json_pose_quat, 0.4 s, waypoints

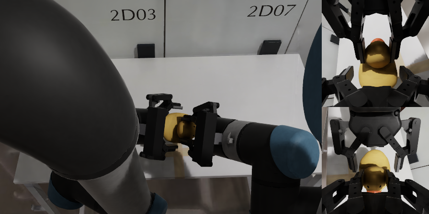R 449 -16 118, 56 49 -67, 81 -15 57, 37. L 472 7 95, 36 -68 -64, -79 15 -59, 85. Camera 61 59 769, 57 -2 -82, -4 -100 0
{"right": {"position": [0.449, -0.016, 0.118], "rotation": [0.031, 0.638, 0.653, 0.408], "gripper": 0.037}, "left": {"position": [0.472, 0.007, 0.095], "rotation": [0.042, 0.500, -0.756, 0.420], "gripper": 0.085}}

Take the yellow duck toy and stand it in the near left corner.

{"right": {"rotation": [0.031, 0.638, 0.652, 0.408], "gripper": 0.000}, "left": {"position": [0.473, 0.004, 0.090], "rotation": [0.045, 0.501, -0.756, 0.418], "gripper": 0.045}}
